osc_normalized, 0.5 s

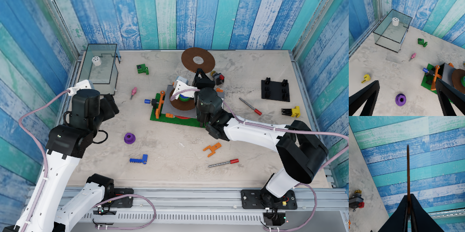R 387 -42 277, 100 6 0, 2 -19 98, 3. L 249 292 288, 82 10 -56, 29 -92 26, 76. Camera -177 29 949, 49 2 -87, 2 -100 -2

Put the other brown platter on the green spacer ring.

[-0.186, 0.197, -0.264, -0.144, -0.009, 0.062, 1.00, 0.000, 0.000, 0.000, 0.000, 0.000, 0.000, -0.69]
